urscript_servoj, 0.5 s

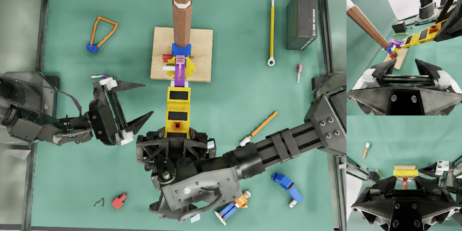R joints 22 35 -37 -28 103 -70, -86 17 183, 50 -2 -86, 4 100 0, 54. L joints -24 -4 56 108 49 -117, -5 97 147, 42 -83 -37, -89 -29 -36, 62. Camera -154 8 795, 17 3 -98, 1 -100 -3
servoj([0.3834, 0.6141, -0.6483, -0.4892, 1.7935, -1.2152]) # right
rq_move(71) # right
servoj([-0.4237, -0.0633, 0.9737, 1.8785, 0.8490, -2.0483]) # left
rq_move(43) # left

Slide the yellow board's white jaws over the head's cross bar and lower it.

servoj([0.4510, 0.7036, -0.6440, -0.6224, 1.8199, -1.1564]) # right
rq_move(116) # right
